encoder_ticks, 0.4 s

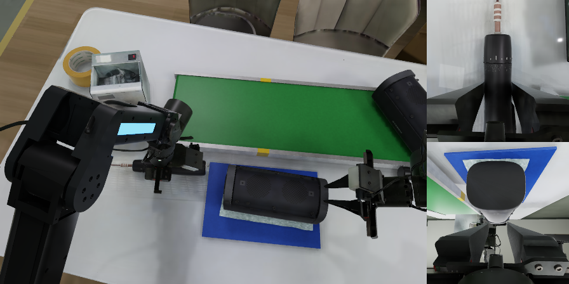R joints -21 133 71 -49 -51 -117, 330 -230 130, 6 81 -58, -100 7 0, 29. L joints -17 147 87 -33 -10 70, 394 164 16, -1 18 -98, 100 4 0, 36. Camera 141 3 760, 41 3 -91, 9 -100 0
1813,3561,2857,1486,1463,712,29,1857,3717,3040,1671,1933,2841,36

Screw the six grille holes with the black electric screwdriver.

1812,3565,2856,1472,1456,715,30,1860,3674,3033,1617,1940,2848,0
